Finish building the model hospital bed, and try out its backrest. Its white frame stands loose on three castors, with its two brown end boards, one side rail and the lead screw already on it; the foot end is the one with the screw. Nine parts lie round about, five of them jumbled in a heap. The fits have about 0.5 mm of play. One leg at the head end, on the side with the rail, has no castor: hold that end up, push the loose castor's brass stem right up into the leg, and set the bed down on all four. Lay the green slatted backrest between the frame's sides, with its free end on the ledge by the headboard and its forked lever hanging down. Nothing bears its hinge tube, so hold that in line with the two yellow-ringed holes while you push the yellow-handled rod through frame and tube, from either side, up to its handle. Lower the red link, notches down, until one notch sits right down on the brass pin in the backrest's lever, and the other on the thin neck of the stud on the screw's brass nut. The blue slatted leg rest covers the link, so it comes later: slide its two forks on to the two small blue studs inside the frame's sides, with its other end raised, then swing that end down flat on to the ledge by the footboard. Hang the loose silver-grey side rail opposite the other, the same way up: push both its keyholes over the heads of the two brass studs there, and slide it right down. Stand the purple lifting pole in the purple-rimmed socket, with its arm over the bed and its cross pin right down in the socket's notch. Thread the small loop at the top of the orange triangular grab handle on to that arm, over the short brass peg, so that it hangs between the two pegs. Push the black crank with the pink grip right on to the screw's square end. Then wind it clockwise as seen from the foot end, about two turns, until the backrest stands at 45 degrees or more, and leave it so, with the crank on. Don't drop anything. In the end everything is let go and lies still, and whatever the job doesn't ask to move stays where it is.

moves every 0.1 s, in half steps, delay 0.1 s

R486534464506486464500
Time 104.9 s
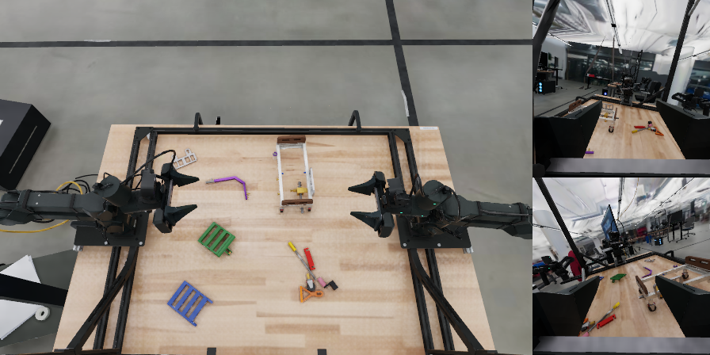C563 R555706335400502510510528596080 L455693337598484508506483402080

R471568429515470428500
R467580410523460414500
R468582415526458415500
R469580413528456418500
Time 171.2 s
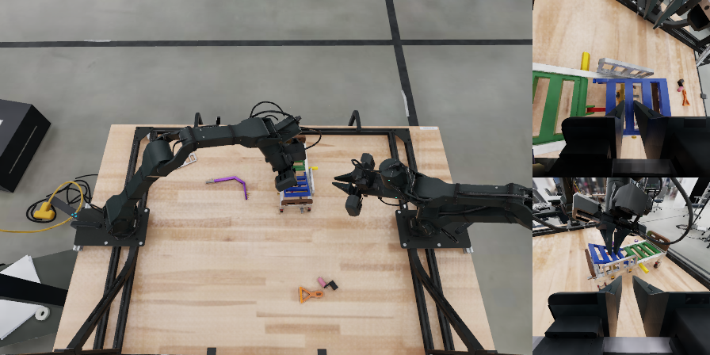C563 R550724358418546535540500592014 L523733361551579466503459409012

L501504509
L500502507
L501502506
L500504504
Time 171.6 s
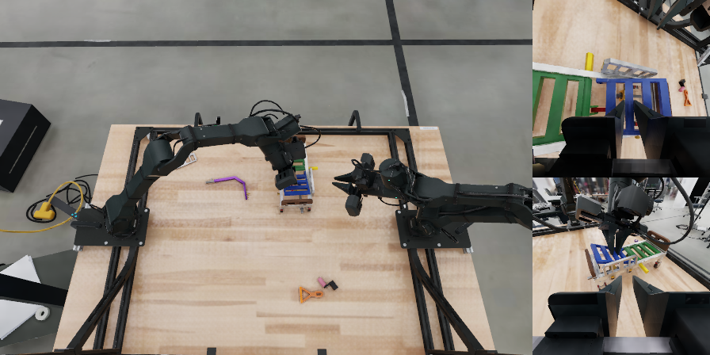C563 R550724358418546535540500592014 L523734363551579466504459409012

L499504505
L500504507
L500502504
hold
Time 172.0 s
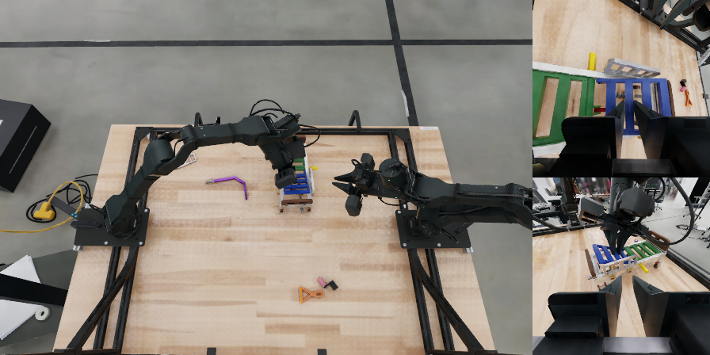C563 R550724358418546535540500592014 L523734364551579466503459409012

hold
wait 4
L502504499512500500490
L500508500524500502490
L500512500532500502490
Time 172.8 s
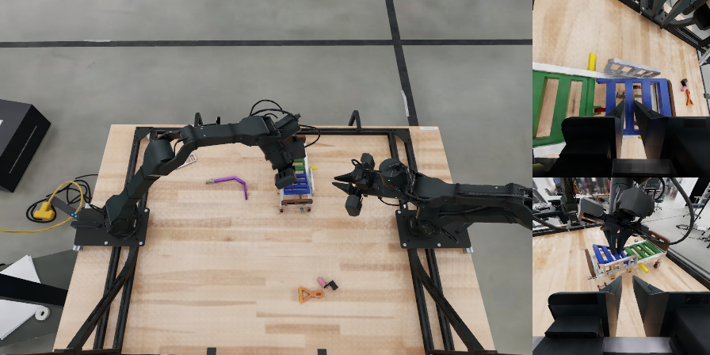C563 R550724358418546535540500592014 L523734363551580469503462407012

L499512498532498502490
L500510500529498501490
L502510499526498501490
L500508500523500500490
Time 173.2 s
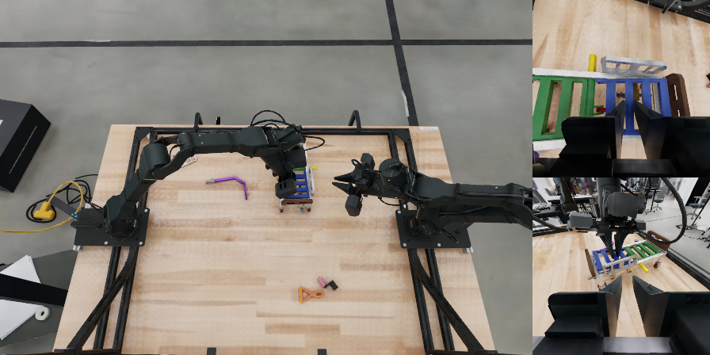C563 R550724358418546535540500592014 L523737363550586486503482402012

L500508500522500501490
L500508500522498501490
L500508500523498500490
L500506500514500501490
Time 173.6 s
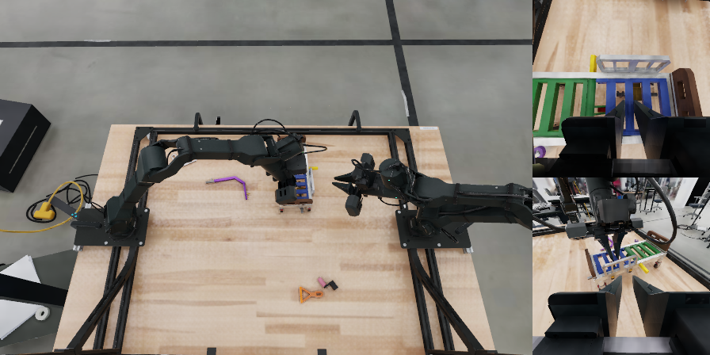C563 R550724358418546535540500592014 L523738363550587500503498400012

hold
hold
hold
hold
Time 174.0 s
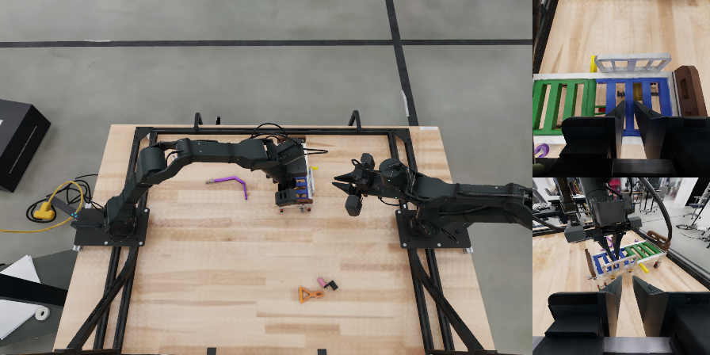C563 R550724358418546535540500592014 L523739363549587504503502400012

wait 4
L500500500500500500514
L499500498500500500507
L500500500500500500505
hold
hold
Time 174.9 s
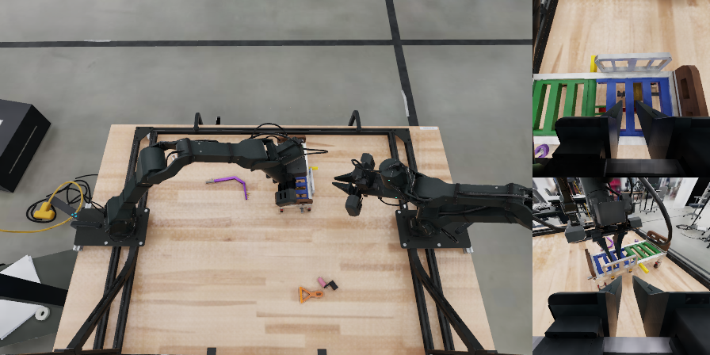C563 R550724358418546535540500592014 L523739363549587504503502400019

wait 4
L488478500
L476456498
L450454506510504506500
L429466514522510513500
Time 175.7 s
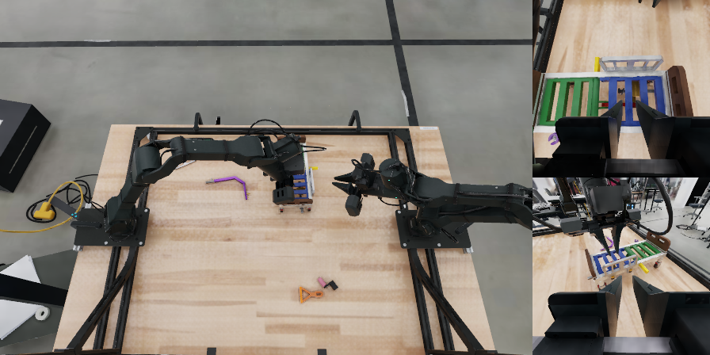C563 R550724358418546535540500592014 L520733363549587504503503400019

L403486525535520523504
L387498533542526528500
L379508535542530535506
L377510536539530537500
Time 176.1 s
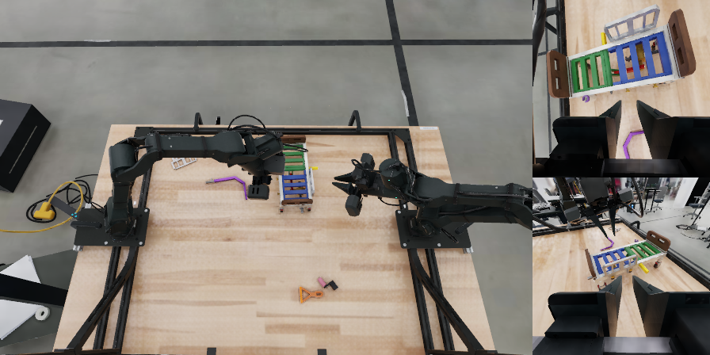C563 R550724358418546535540500592014 L500730368537591518485525404022

L379510535536530541505
L379516535535532542500
L381518534531532544506
L381522534529534548500
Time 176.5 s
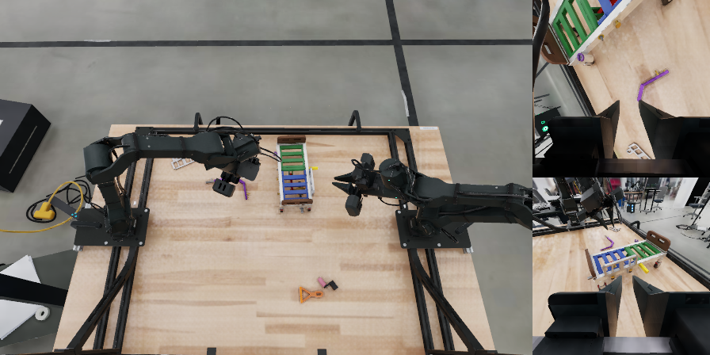C563 R550724358418546535540500592014 L476732375518592535456539419028

L382522536524534551505
L381524534519532552500
L382528533516532554500
L381532531514534555500
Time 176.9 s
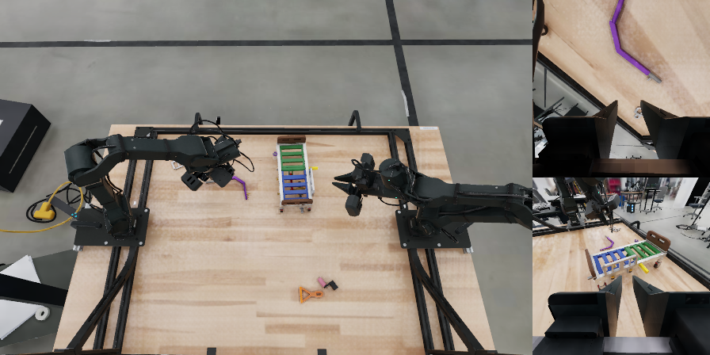C563 R550724358418546535540500592014 L453736382496588547426529439033

L385536534510532557500
L386540531506532557500
L434524518503518533500
L478508506502506511500
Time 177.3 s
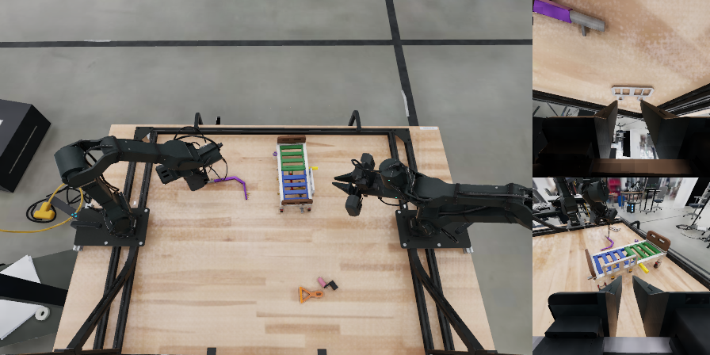C563 R550724358418546535540500592014 L431743388477580555409502459033

L505498501
hold
hold
hold
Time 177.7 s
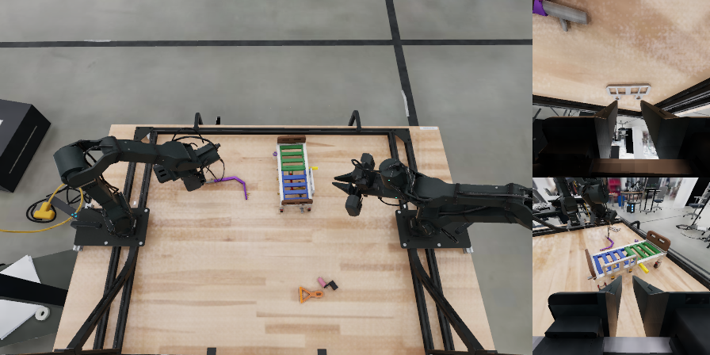C563 R550724358418546535540500592014 L430744388476580556408501460033

hold
L493508509500498500495
L490518518500496500495
L487526522500496500489
L489526521500498500491
L492522514500498500493
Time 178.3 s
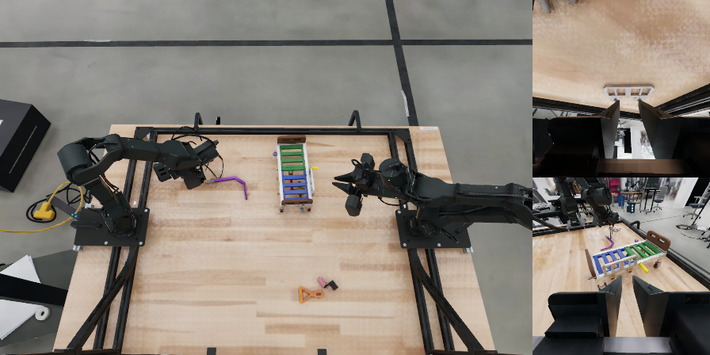C563 R550724358418546535540500592014 L428747392475579555409501458024

L492520510
L496518505
L496518505
L498516504
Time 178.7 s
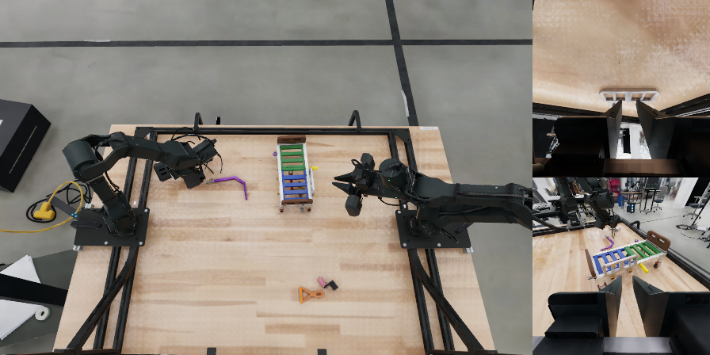C563 R550724358418546535540500592014 L427751394475579555410501457020

L498518504
L499510503
L500504500
L499502498498500501480
